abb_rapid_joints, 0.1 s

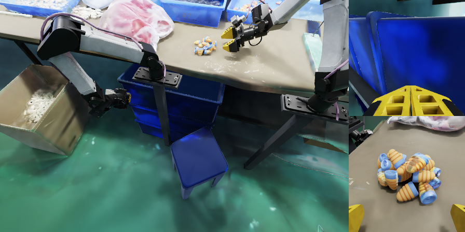R joints 33 129 69 12 -62 -43, 314 63 43, -21 91 -35, 98 21 -1, 94. L joints 128 148 52 -29 35 50, -23 492 -152, 74 -1 -67, 67 0 74, 0. Camera -493 54 501, 53 20 -82, 31 -95 -3
T_ROB_R: MoveAbsJ [32.5,128.9,69.4,12.4,-61.9,-42.8], vmax, fine, tool0;
T_ROB_R: g_MoveTo 93.8;
T_ROB_L: MoveAbsJ [128.2,148.4,52.1,-28.8,35.4,50.2], vmax, fine, tool0;
T_ROB_L: g_MoveTo 0.0;

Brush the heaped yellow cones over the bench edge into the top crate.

T_ROB_R: MoveAbsJ [31.3,132.4,71.1,12.7,-58.5,-43.0], vmax, fine, tool0;
T_ROB_R: g_MoveTo 94.1;
